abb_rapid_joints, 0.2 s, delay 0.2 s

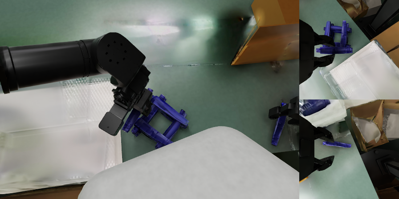R joints -71 -92 99 -106 42 -42 46, 259 -455 70, 0 0 -100, 40 92 0, 58. L joints 85 159 65 -95 -32 -47 -52, 352 33 111, 0 0 -100, 62 78 0, 33. Camera 144 21 869, 30 -4 -95, -13 -99 0
T_ROB_R: MoveAbsJ [-70.9,-92.4,98.9,-105.7,41.7,-41.6,45.9], vmax, fine, tool0;
T_ROB_R: g_MoveTo 57.9;
T_ROB_L: MoveAbsJ [84.6,158.5,64.8,-94.5,-31.6,-46.8,-52.3], vmax, fine, tool0;
T_ROB_L: g_MoveTo 32.8;

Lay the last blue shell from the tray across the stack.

T_ROB_R: MoveAbsJ [-70.3,-93.3,99.6,-103.2,41.3,-40.6,44.0], vmax, fine, tool0;
T_ROB_R: g_MoveTo 58.2;
T_ROB_L: MoveAbsJ [84.7,163.0,65.3,-92.0,-32.0,-48.4,-51.6], vmax, fine, tool0;
T_ROB_L: g_MoveTo 0.0;
